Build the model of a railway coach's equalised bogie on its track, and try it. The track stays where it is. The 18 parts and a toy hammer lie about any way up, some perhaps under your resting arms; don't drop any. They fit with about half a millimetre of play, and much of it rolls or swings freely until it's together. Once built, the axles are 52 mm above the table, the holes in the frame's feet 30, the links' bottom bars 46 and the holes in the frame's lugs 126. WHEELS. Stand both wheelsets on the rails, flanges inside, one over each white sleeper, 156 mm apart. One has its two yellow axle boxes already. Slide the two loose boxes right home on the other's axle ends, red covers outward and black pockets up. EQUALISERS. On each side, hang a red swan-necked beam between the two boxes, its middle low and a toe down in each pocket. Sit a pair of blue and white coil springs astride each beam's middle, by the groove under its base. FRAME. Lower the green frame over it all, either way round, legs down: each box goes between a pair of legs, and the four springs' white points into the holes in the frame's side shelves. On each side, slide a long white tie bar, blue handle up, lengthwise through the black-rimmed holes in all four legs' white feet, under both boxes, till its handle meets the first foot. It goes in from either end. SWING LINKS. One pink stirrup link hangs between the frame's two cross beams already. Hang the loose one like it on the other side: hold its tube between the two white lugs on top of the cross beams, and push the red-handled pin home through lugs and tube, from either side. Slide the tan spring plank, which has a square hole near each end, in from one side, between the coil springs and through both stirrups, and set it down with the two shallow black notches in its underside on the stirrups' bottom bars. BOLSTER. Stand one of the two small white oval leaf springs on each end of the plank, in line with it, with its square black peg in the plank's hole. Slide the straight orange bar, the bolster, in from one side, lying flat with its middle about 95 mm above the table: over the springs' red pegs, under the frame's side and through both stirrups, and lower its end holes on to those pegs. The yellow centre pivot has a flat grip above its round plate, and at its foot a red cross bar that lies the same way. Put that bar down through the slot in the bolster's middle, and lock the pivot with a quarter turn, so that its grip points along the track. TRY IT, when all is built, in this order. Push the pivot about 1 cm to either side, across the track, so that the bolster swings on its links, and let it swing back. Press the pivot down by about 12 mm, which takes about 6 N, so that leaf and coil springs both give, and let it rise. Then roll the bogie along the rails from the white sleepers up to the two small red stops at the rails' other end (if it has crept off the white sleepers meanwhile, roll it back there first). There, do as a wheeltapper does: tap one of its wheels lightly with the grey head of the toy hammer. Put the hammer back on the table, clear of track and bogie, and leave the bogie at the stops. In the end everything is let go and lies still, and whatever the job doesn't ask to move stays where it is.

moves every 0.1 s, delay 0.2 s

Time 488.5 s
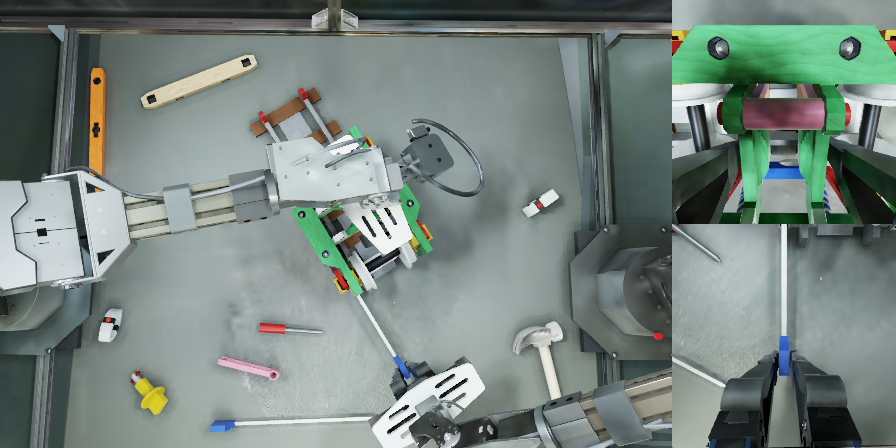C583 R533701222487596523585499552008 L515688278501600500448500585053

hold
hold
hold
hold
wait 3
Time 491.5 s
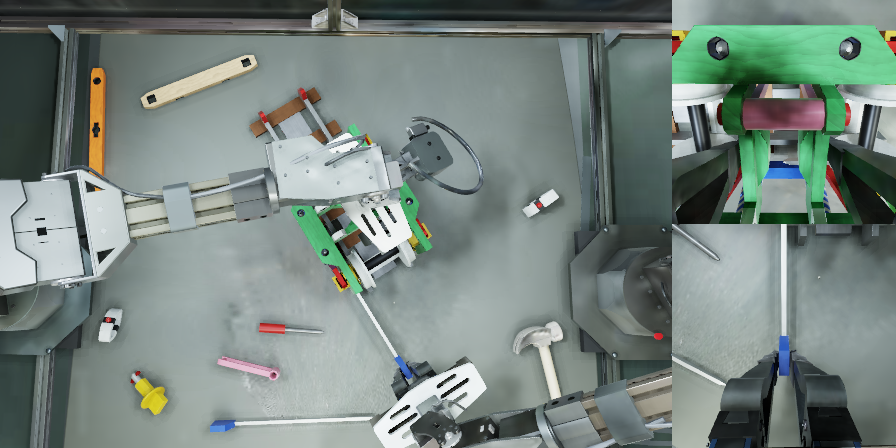C583 R533701222488597522585499552008 L514688278500600501448499585053

R495498504
R496498504
R496498503
R496498502
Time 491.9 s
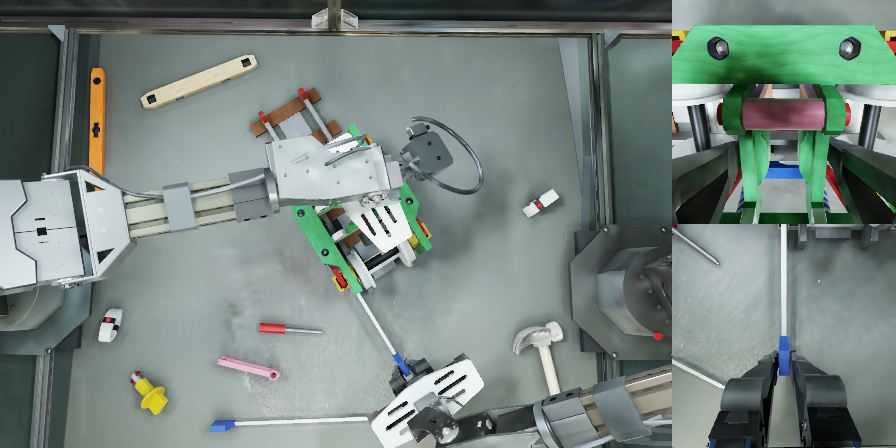C583 R533701223488597522585499552008 L514688278500600501448499585053

R496499503
R495498503
R496499502
R496499502
R495499503
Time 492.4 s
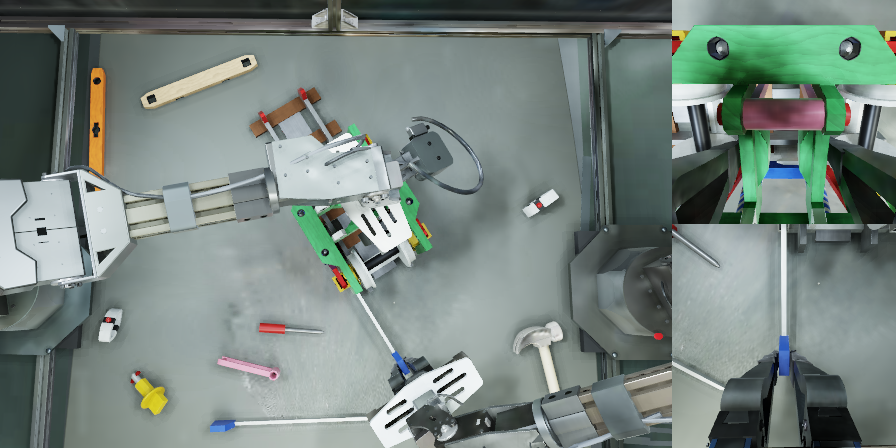C583 R532701224488597522585499552008 L514688278500600501448499585053

R495499503
R495499503
R495499502
R496499503
R495499503
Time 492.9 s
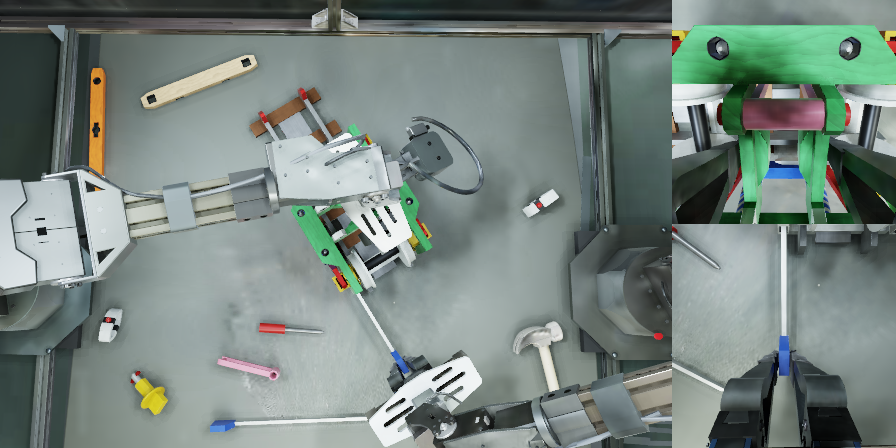C583 R532700224488597522586499552008 L514688278500600501448500585053

R495499503
R496500502
R497500502
R496499501
R497499502
R497499501
R498499501
R497499501
hold
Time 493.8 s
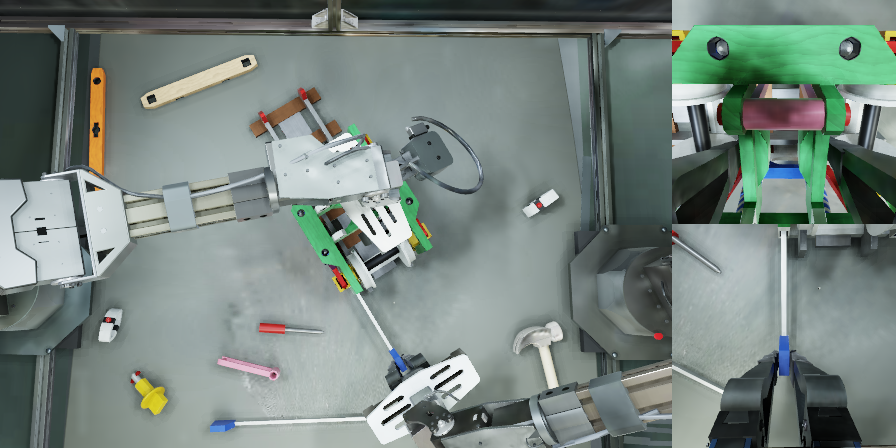C583 R531700225488597522586499551009 L514688278500600500448500585053

R499500502
hold
R499500501
hold
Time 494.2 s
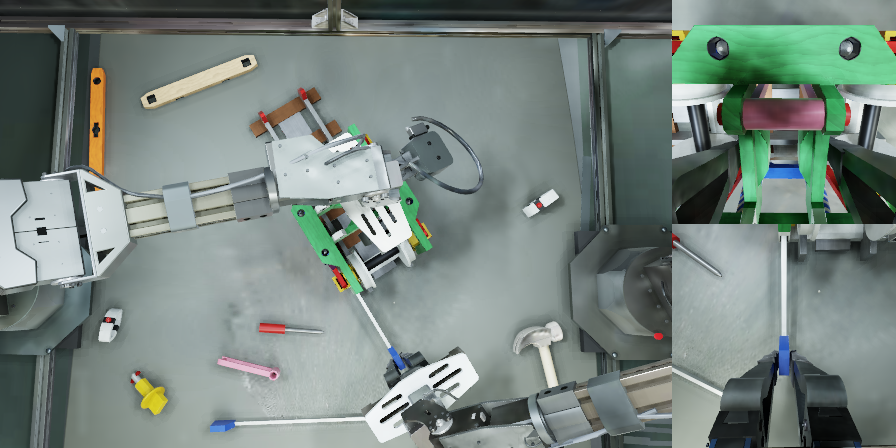C583 R531700226488597523586499551009 L514688278500600500448500585053

hold
R499500500
R498500501
hold
R498500502
R498500502
R498500502
R498501503
R500500500
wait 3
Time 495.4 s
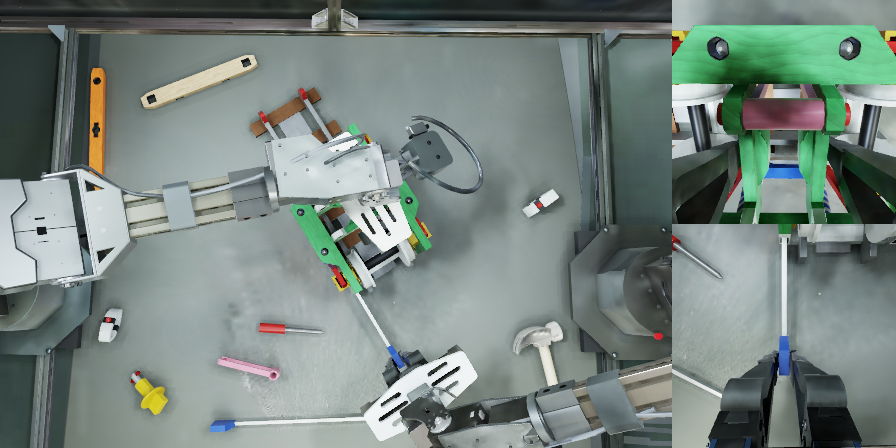C583 R531700226488597523586499551008 L514688279500600501448500585053

R501500499
R502500496
R502500496
R504502496
R505504496
R505504496
R505503496
R505503497
R506504497
R505503497
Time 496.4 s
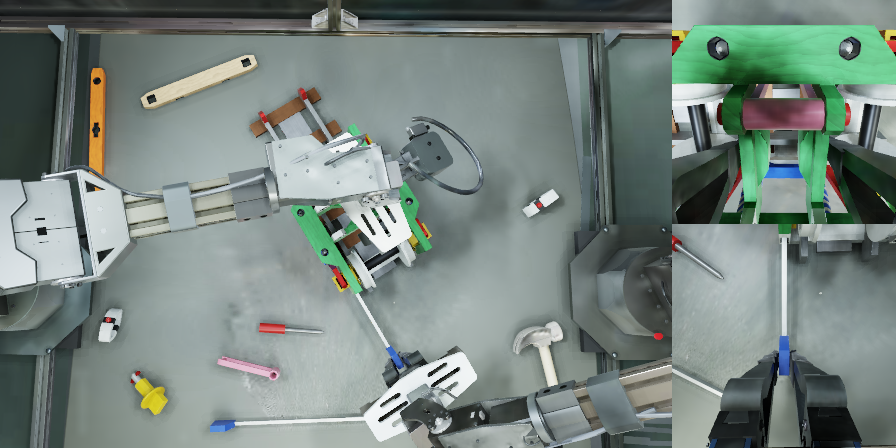C583 R530700226487597522586500551008 L514688278500600501448499585053

R505504497
R506504497
R505503498
R503501497
R503501497
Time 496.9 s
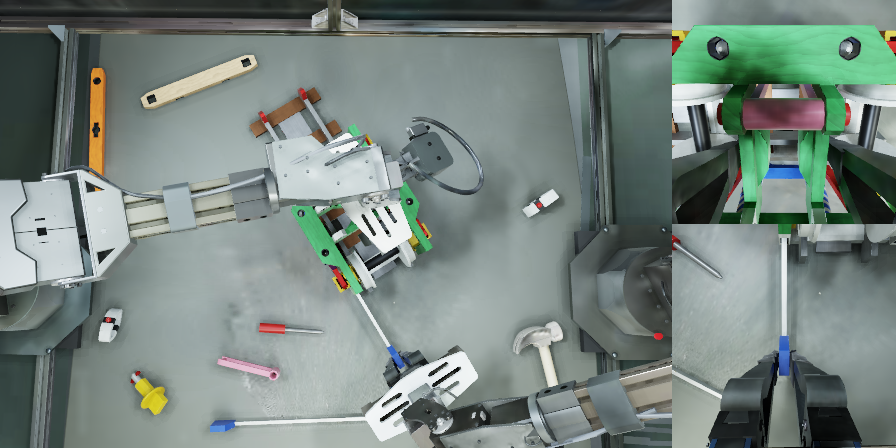C583 R531701226487596523586500552008 L514688278500600501448500585053

R503501498
R502501499 L499500502
L499501502
L499501502
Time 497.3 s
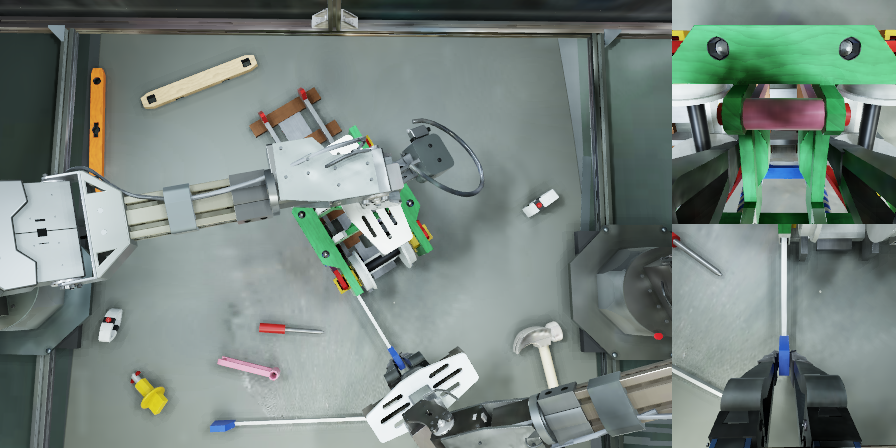C583 R531701225487596523586499552008 L515688278500600501448500585053

hold
L499500502
L498501502
hold
L499499502
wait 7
R499499500
R500499500
hold
hold
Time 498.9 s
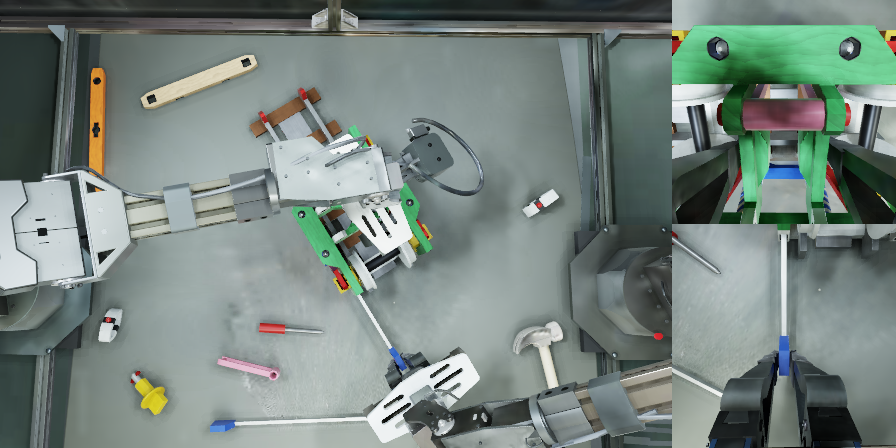C583 R531701225487597523586499552008 L514688278500600500448500585053

hold
hold
hold
hold
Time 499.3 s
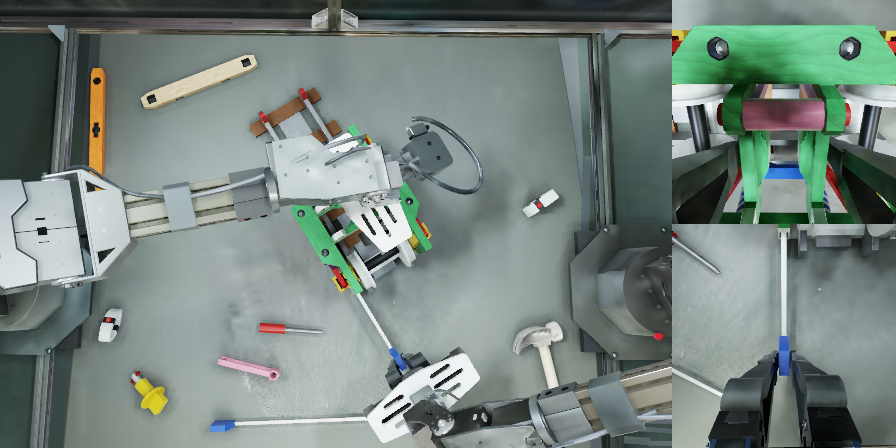C583 R532701225487597523586499552008 L514688278500600500448500585053

R499498501
R498497502
R498497502
R498497501
R497498501
R497498501
R498498501
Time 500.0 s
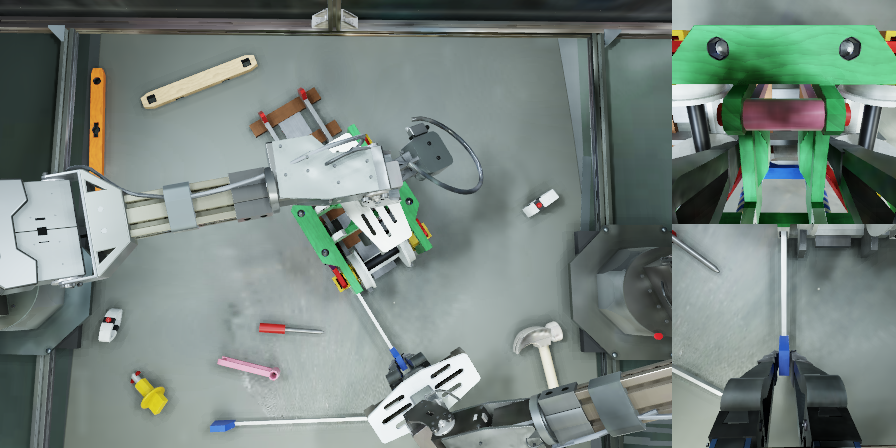C583 R532701225488597523585499552008 L514688278500600500448500585053

R498498501
R496496501
R496495501
R497495502
R495494501499500501492
R495495503
R495496503
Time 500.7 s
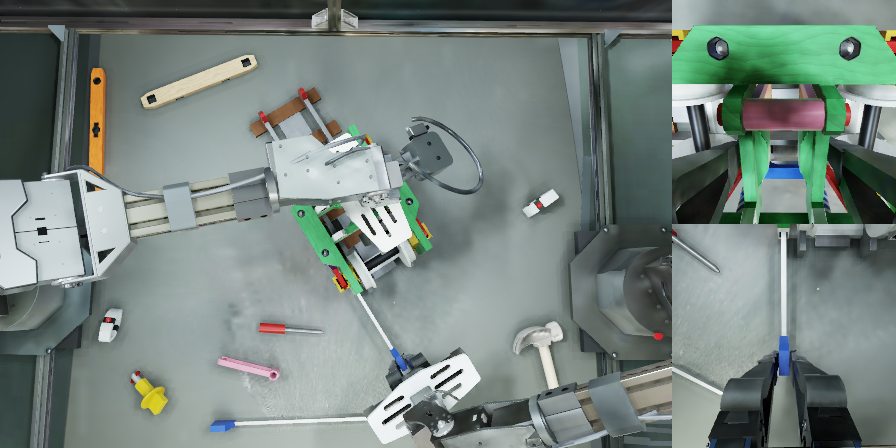C583 R532700225489597522585498552009 L514688278500600500448500585053

R495496503
R495496504
R494496504
R495497503
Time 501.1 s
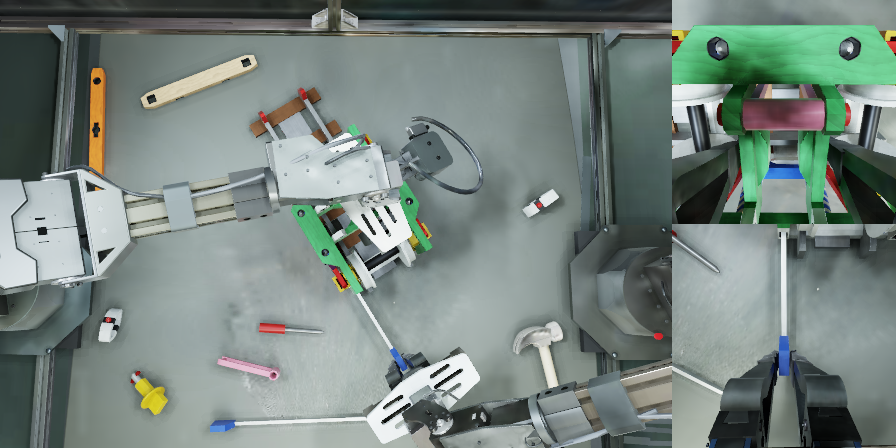C583 R532700225489597522585498552009 L514688278500600500448500585053

R496498503
R496498504
R495497505
R496498505
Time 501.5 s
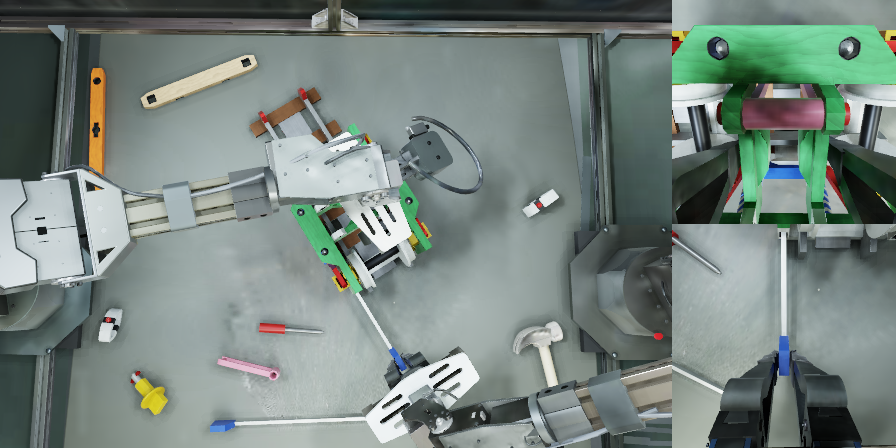C583 R531700225489597522586498552009 L514688279500600501448499585053

R500500500 L501500498
R500500500 L502500497
L501501498
L501500498
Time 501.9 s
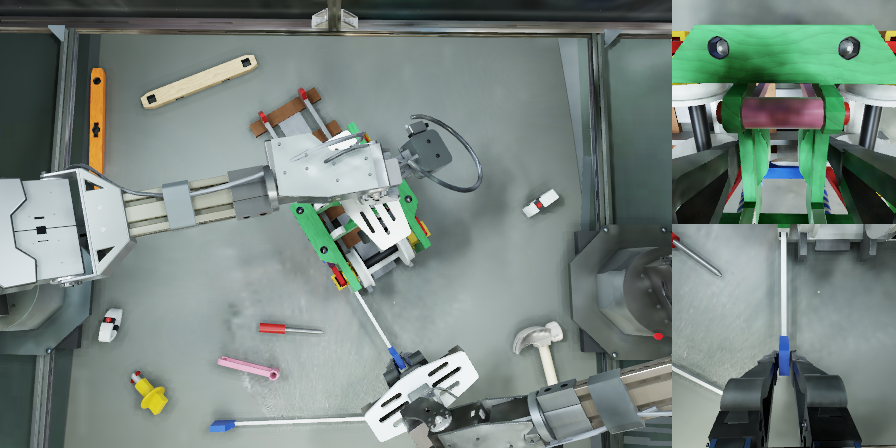C583 R531700226488597521586499552009 L514688279500600501448499585053

R501501498 L501500499
R502501496
R503502496
R504504495
R505505495
R507507496
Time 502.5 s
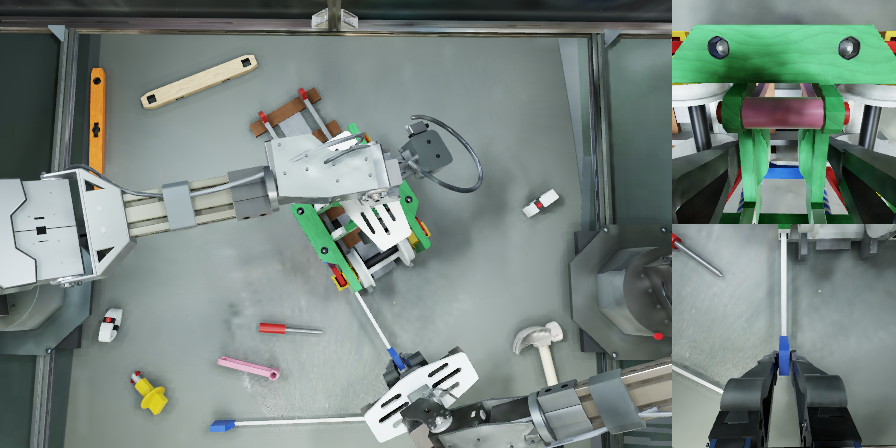C583 R531700225488597521586500551009 L514688279500600501448499585053

R507507496
R506507497
R506506497
R506505496
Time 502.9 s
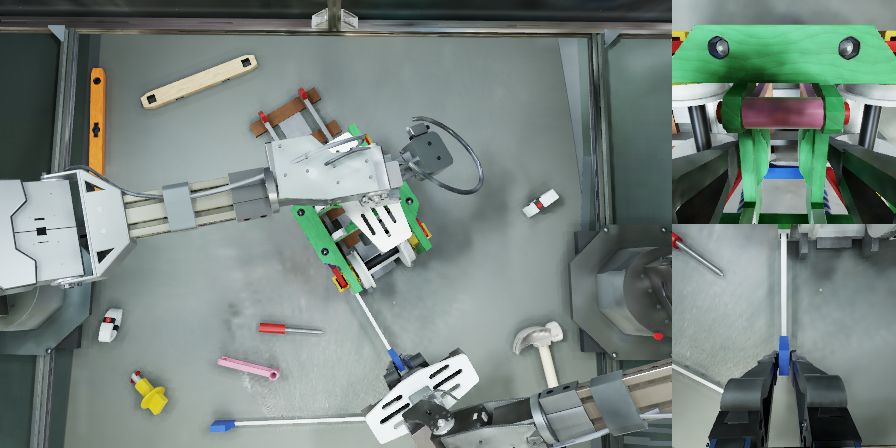C583 R531700225487597521586501551009 L514688279500600501448499585053

R506506496
R506506496
R506505497
R504504496
R504503497 L499501502
R503503497 L499501502
